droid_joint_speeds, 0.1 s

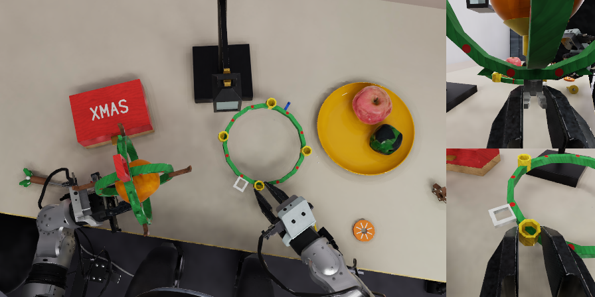R joints -12 -63 41 -25 49 -3 1, 257 -67 67, 65 71 -26, 73 -68 -2, 18. L joints 7 35 4 5 -51 -23 -76, 210 139 106, 45 -86 26, -89 -46 2, 16. Camera 136 -17 828, 23 5 -97, 19 -98 0

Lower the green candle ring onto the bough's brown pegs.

[0.11, -0.27, -0.29, 0.41, 0.36, -0.60, 0.97, 1.00, 0.01, 0.00, 0.00, 0.02, 0.00, -0.01, 0.00, 1.00]
